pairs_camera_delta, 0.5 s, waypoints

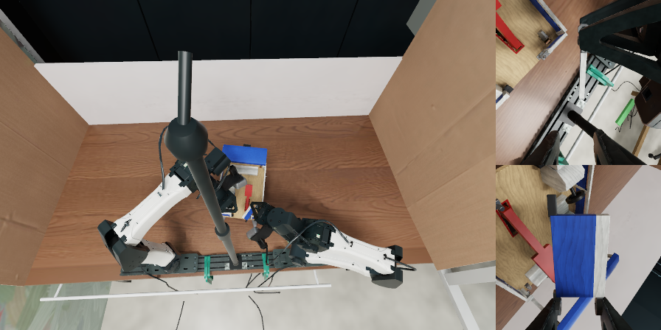R 29 147 817, -58 -31 75, -63 -42 -66, 29. L -51 142 776, 49 59 64, 55 36 -76, 26. Camera 1010, 0 -52 -86

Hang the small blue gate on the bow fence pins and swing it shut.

R: position x=-6 y=+0 z=-2 rotation rx=+1.5 ry=+0.3 rz=-2.2 grip=-29 | L: position x=+0 y=+0 z=+0 grip=-1
